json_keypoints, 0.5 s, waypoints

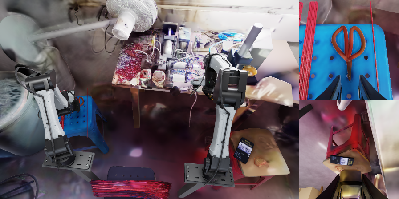R 420 -353 19, -15 -27 -95, 93 -37 -4, 27. L 387 477 -183, 59 19 -78, 29 -96 -1, 24. Camera -192 -46 838, 55 3 -83, 10 -99 3
{"right": {"points": [438.4, -320.2, 133.3, 398.3, -344.0, 20.3, 441.6, -361.3, 18.2]}, "left": {"points": [315.7, 453.8, -89.3, 393.3, 455.9, -183.4, 380.5, 497.9, -182.8]}}

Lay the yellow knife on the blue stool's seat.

{"right": {"points": [436.0, -324.4, 144.8, 409.5, -355.1, 31.4, 427.9, -363.0, 31.0]}, "left": {"points": [316.1, 455.2, -89.5, 394.2, 456.4, -183.2, 381.4, 498.9, -182.9]}}
